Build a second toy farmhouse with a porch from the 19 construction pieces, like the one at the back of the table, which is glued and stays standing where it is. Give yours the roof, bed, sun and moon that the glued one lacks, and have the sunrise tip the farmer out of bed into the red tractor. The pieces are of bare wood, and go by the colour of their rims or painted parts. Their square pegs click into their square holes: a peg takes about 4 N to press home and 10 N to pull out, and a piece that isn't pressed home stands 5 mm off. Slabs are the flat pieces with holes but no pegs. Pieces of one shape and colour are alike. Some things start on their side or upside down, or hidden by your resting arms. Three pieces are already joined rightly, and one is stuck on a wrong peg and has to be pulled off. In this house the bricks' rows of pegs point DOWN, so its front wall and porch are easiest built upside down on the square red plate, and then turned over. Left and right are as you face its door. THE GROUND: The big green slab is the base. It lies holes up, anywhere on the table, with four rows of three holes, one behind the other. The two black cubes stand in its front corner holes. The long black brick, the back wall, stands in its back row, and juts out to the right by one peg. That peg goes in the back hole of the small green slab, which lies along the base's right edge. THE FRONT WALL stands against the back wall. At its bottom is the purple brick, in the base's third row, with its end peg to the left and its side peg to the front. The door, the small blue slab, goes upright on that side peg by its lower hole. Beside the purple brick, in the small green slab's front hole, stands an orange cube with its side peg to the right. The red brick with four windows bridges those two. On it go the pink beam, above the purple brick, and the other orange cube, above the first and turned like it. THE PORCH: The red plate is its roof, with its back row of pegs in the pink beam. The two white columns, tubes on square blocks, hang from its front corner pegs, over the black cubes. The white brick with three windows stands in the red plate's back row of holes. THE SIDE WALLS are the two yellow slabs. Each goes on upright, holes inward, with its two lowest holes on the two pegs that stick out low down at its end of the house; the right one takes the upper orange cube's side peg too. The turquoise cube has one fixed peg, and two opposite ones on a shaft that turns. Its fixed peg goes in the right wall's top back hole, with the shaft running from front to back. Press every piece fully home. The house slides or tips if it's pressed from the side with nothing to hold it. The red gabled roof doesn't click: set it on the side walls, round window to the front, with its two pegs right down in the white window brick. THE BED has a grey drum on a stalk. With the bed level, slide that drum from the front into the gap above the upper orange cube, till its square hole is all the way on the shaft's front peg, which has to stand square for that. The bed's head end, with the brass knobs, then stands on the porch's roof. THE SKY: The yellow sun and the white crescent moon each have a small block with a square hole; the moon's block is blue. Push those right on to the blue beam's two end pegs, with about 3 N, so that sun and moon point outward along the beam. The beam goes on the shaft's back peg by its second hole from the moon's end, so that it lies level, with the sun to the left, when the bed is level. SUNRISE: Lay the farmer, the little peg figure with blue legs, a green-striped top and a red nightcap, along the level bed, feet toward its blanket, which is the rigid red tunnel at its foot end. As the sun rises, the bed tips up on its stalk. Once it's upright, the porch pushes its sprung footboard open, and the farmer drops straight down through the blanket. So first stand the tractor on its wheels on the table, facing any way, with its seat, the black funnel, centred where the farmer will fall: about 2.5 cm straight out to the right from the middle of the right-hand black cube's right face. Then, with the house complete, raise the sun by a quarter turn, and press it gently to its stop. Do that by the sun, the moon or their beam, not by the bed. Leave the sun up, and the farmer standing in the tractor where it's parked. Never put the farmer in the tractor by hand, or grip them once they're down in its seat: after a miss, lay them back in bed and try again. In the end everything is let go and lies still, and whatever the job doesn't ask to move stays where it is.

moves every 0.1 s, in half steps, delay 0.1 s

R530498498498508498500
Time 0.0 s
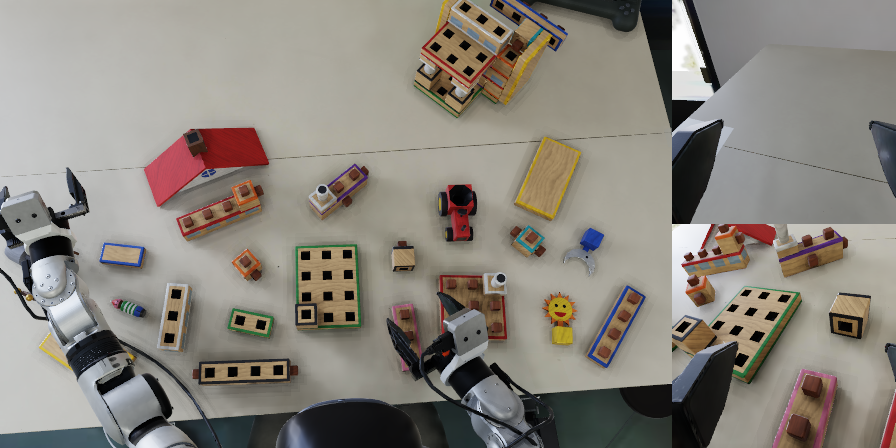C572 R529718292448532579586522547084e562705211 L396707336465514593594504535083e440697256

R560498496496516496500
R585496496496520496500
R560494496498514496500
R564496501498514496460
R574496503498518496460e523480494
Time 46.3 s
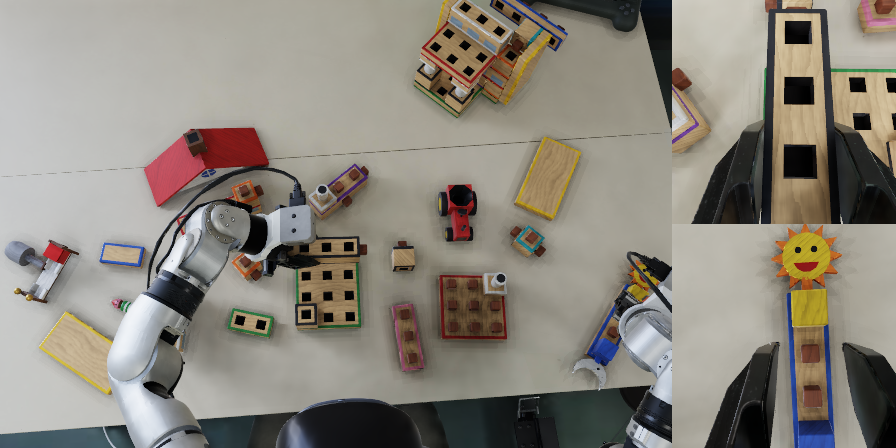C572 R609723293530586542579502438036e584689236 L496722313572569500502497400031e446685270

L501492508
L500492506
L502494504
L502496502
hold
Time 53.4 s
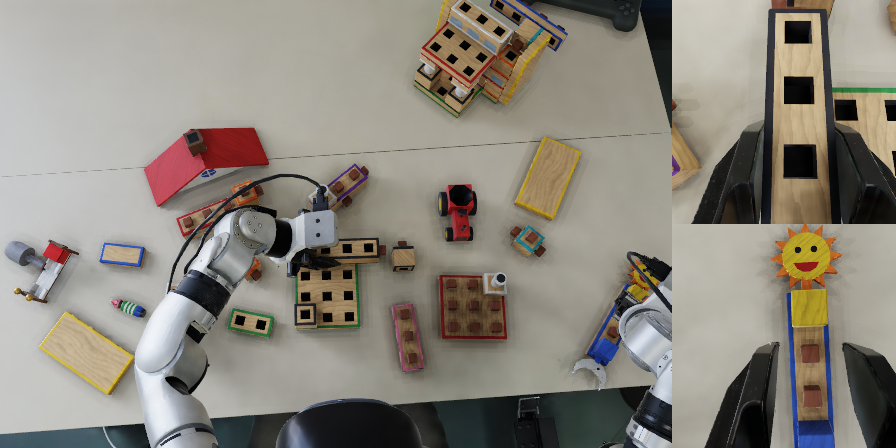C572 R609723293530586542579502438036e584689236 L503730315572569502503500400031e453689271

L500502500500500500514
L500502498500502500514
L500500498500502500510
hold
hold
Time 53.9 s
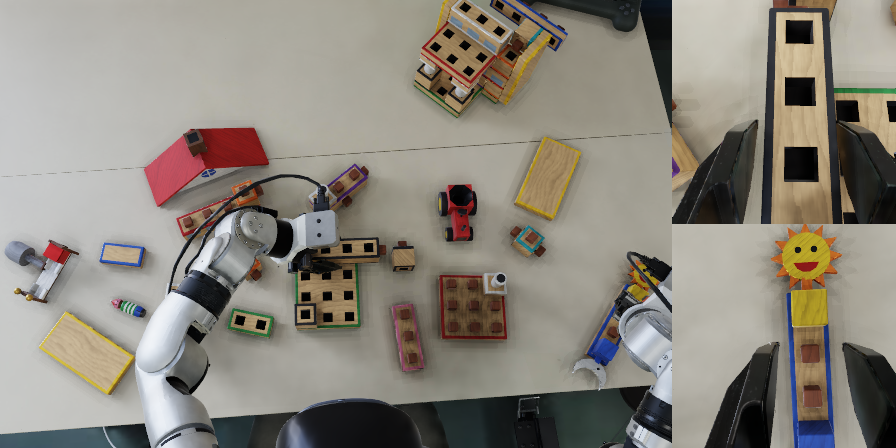C572 R609723293530586542579502438036e584689236 L504731315572569503504500400043e453689271

hold
hold
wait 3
L484486499
L470472500
L462460497
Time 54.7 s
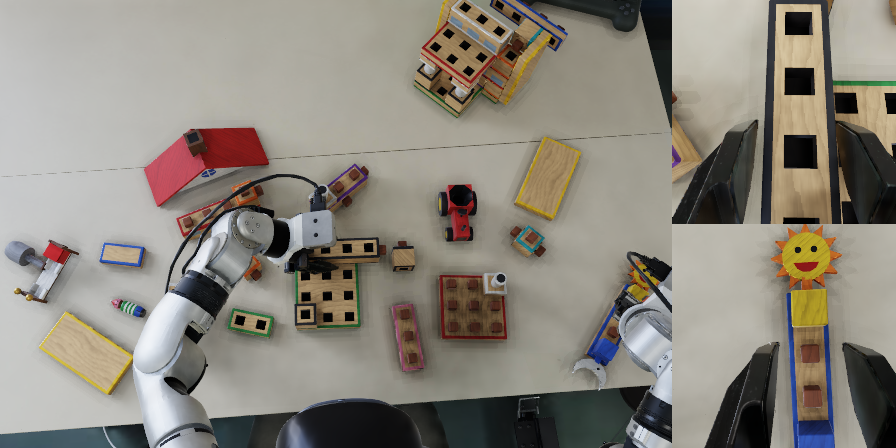C572 R609723293530586542579502438036e584689236 L501730315571571503504500400043e452689271

L470452496
L508454497500502494508
L538460499500502496508
L548468500
L542482499
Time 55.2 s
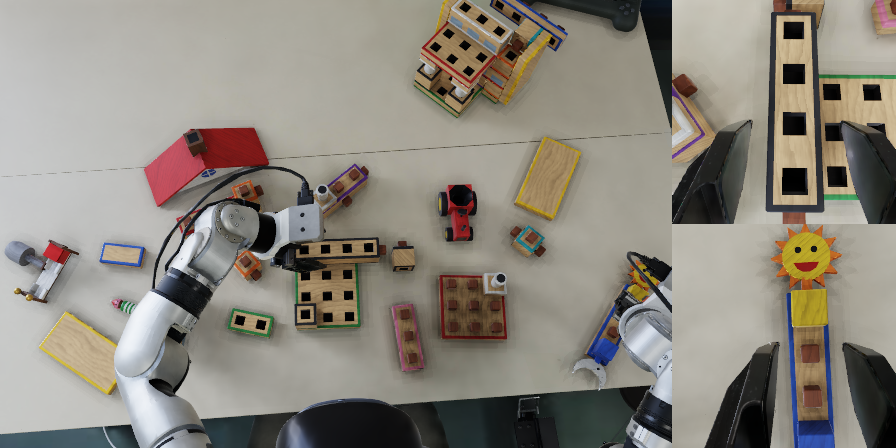C572 R609723293530586542579502438036e584689236 L500723315571571502503500400051e448686271

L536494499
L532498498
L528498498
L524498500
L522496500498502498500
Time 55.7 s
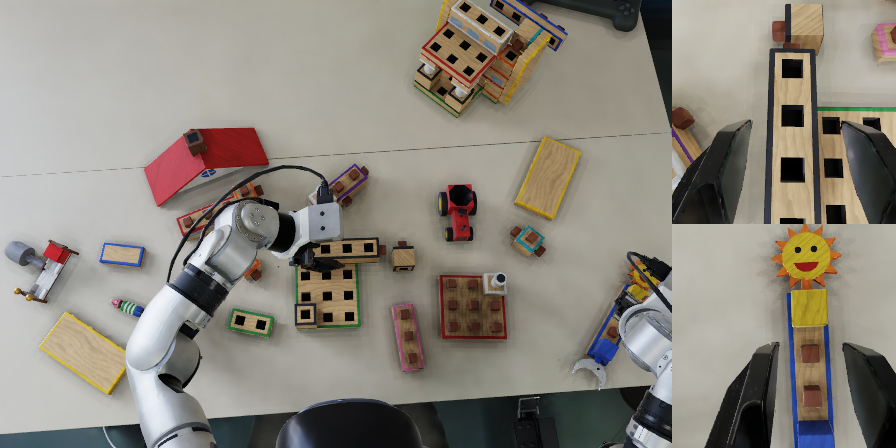C572 R609723293530586542579502438036e584689236 L505723315571571502503499400051e451686273

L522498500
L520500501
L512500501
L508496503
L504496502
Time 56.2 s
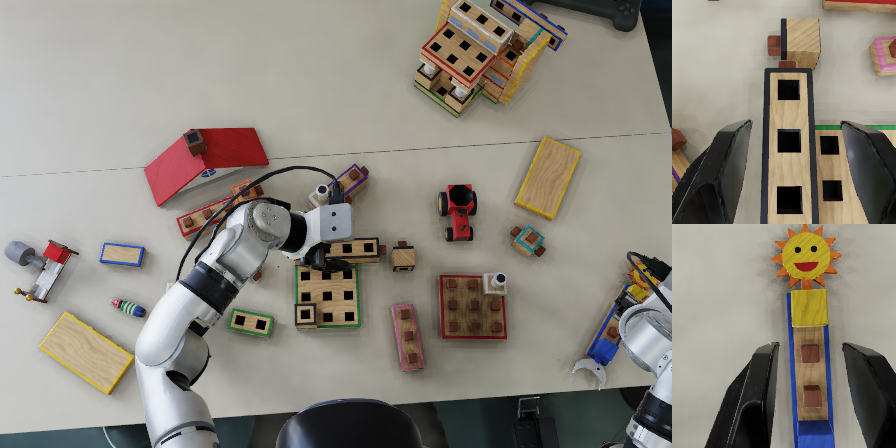C572 R609723293530586542579502438036e584689236 L508723314571570501502498400051e453686274

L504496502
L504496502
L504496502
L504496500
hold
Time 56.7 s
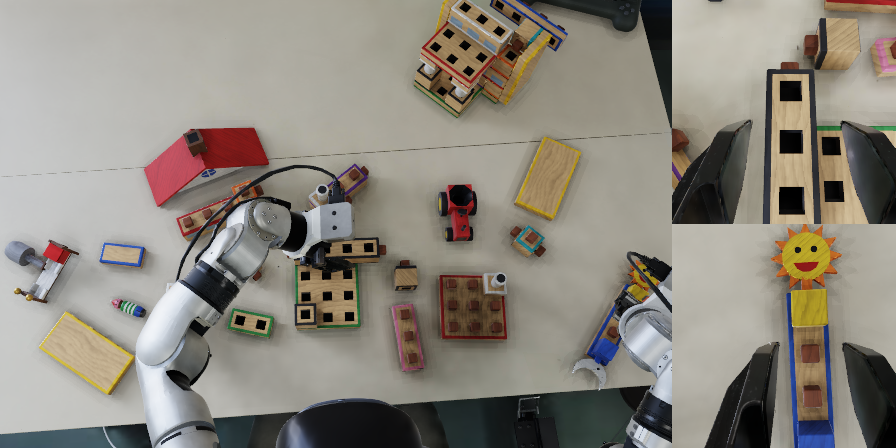C572 R609723293530586542579502438036e584689236 L508723315571570501503499400051e454686274

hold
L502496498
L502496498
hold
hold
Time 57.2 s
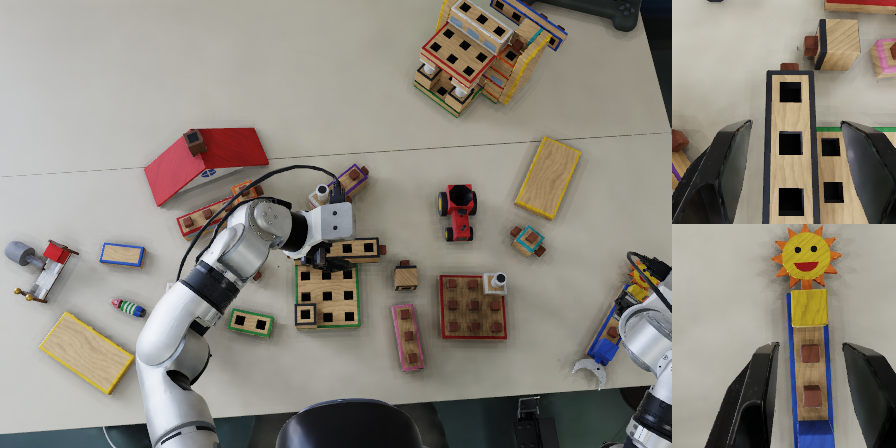C572 R609723293530586542579502438036e584689236 L509723315571570501503499400051e454686274

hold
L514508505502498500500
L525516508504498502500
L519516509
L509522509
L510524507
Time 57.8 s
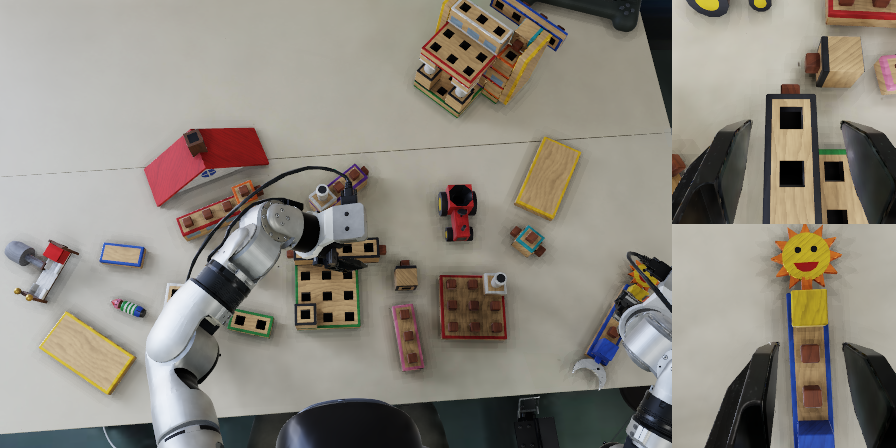C572 R609723293530586542579502438036e584689236 L513724315572570502503500400051e457687274

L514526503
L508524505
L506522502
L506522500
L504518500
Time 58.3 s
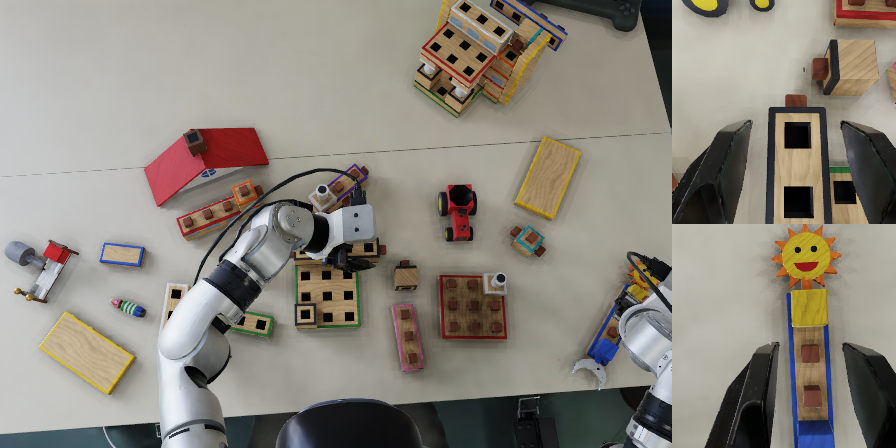C572 R609723293530586542579502438036e584689236 L516727316572569502503500400051e460688275

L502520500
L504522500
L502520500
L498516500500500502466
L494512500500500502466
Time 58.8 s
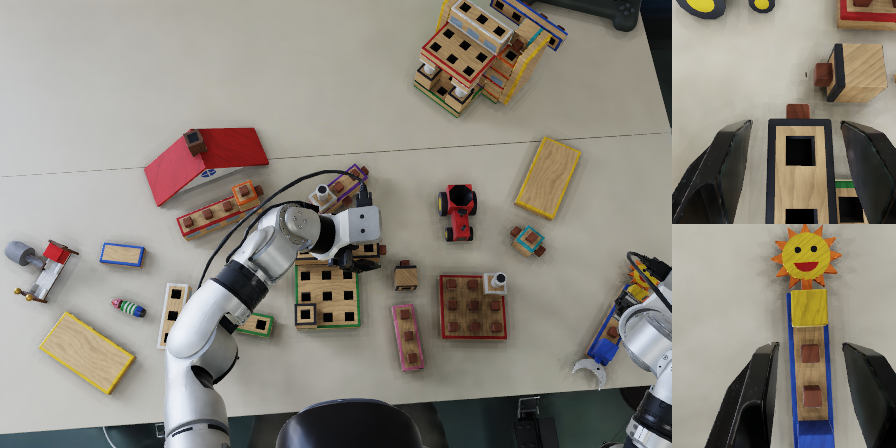C572 R609723293530586542579502438036e584689236 L518728316572569503503500400038e462688275

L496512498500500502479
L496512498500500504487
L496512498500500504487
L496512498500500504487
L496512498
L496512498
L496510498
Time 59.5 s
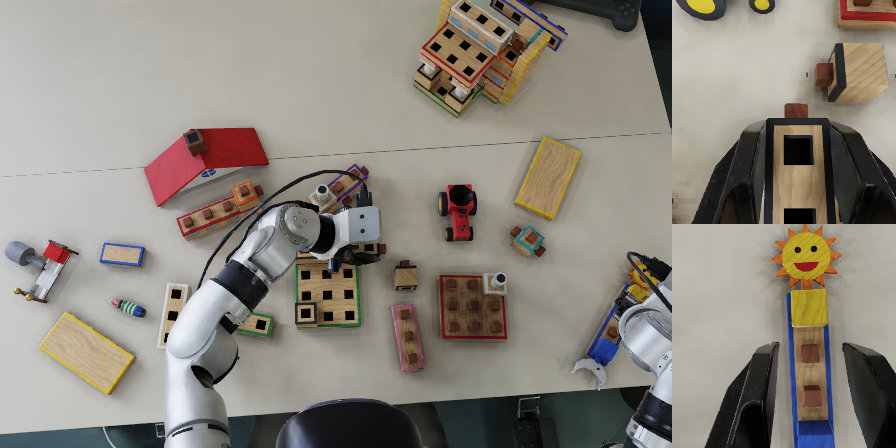C572 R609723293530586542579502438036e584689236 L518728316572569503503501400031e461688275

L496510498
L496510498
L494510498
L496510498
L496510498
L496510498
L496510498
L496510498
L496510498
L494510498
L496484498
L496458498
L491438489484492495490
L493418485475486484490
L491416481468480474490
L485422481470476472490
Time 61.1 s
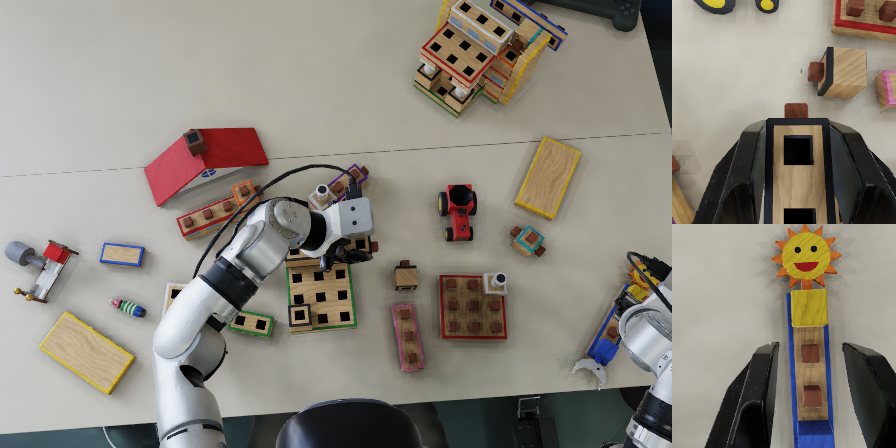C572 R609723293530586542579502438036e584689236 L514720315573569501512489401031e456686274

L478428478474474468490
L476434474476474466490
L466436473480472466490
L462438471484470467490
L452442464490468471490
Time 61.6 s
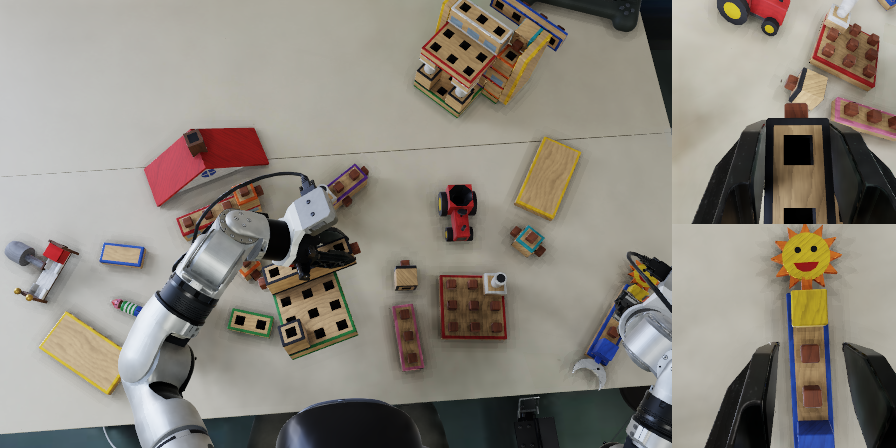C572 R609723293530586542579502438036e584689236 L505712310584554510532467411031e446688268

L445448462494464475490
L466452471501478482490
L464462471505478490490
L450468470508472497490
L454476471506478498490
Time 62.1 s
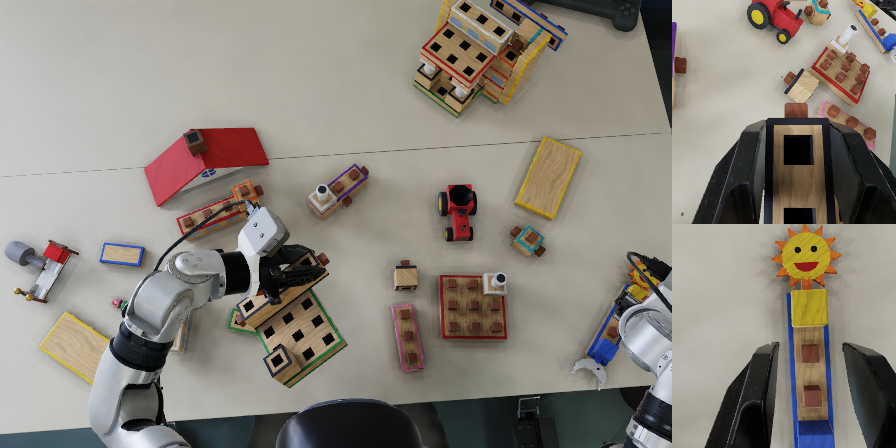C572 R609723293530586542579502438036e584689236 L493708304583548529550460423031e437694255

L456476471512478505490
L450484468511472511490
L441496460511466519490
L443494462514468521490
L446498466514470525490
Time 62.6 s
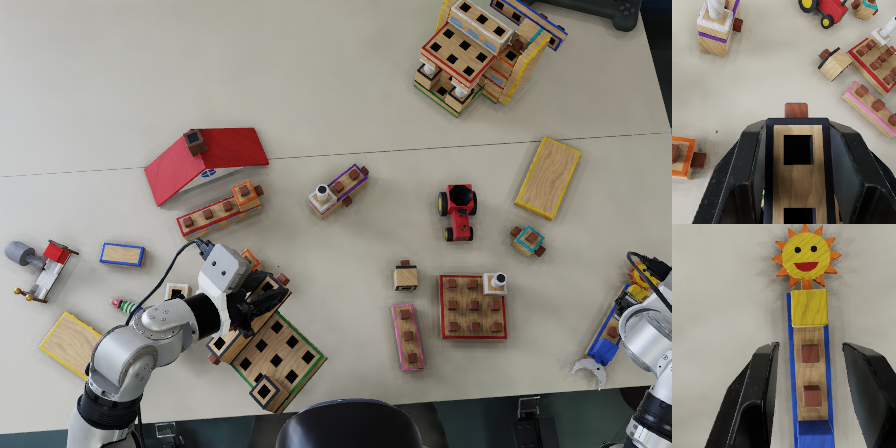C572 R609723293530586542579502438036e584689236 L480709297567555550571471436031e433696240

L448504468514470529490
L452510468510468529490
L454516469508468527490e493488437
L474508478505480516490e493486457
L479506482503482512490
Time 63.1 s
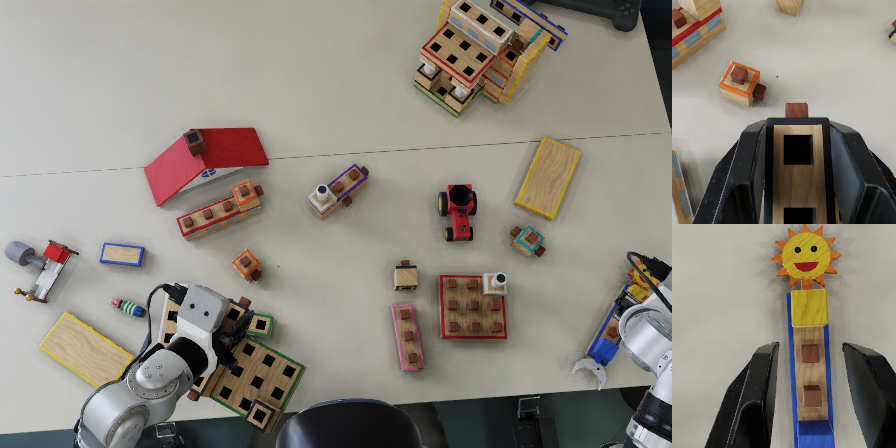C572 R609723293530586542579502438036e584689236 L468713290540564566589491455031e431696227

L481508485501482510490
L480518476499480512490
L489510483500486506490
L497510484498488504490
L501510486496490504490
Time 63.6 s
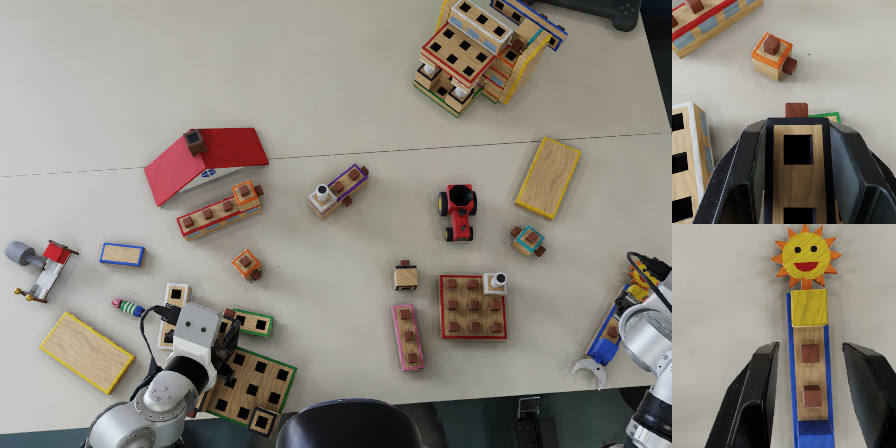C572 R609723293530586542579502438036e584689236 L464715288526566571594498467031e432696222

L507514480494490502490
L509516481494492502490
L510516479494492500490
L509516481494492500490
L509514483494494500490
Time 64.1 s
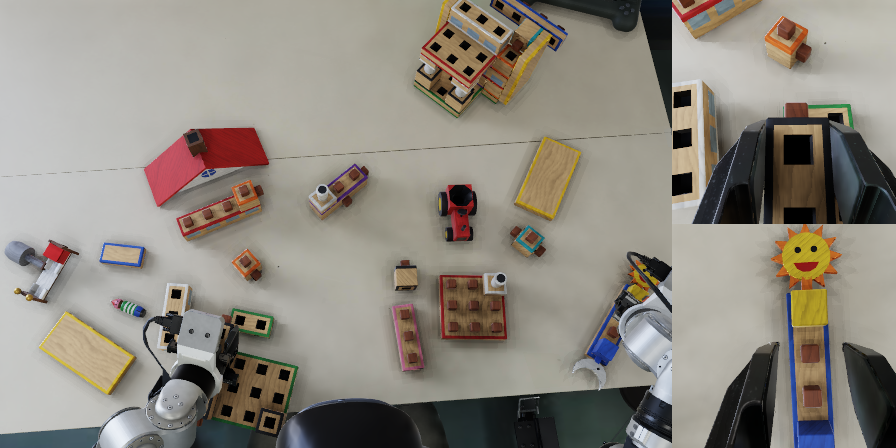C572 R609723293530586542579502438036e584689236 L463718285516568572597501477031e433696220

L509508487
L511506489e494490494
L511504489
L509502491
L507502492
